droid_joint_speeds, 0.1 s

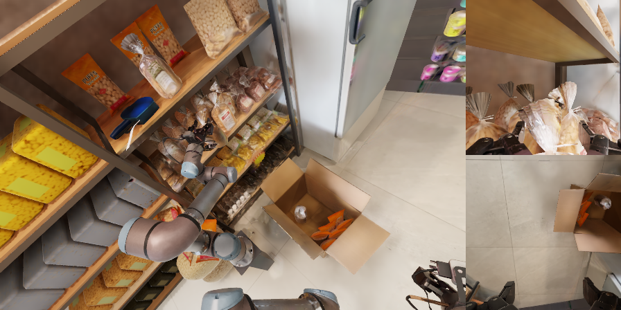R joints 45 -127 109 -93 -71 -42, 369 -317 1105, 48 -1 -88, -1 100 -2, 88. L joints 124 -96 128 -212 -85 181, 368 698 1163, 78 63 0, 63 -78 0, 72. Camera 165 -101 1802, 18 60 -78, 67 -65 -35

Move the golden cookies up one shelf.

[0.00, 0.00, 0.00, 0.00, 0.00, 0.00, 0.00, -0.01, -0.01, 0.01, 0.00, 0.01, 0.00, 0.17]
